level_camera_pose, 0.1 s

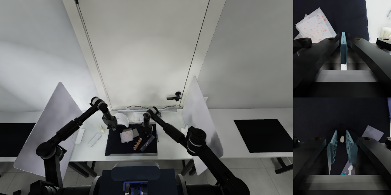R 4 1187 577, 2 100 7, 96 0 -29, 14. L -279 1070 576, 2 100 7, -97 0 24, 0. Camera 1206, 0 75 66, 100 0 0
R501797394502600507596500471014 L430767394502600507403500524000

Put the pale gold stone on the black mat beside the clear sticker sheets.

R501797395502600507596500470017
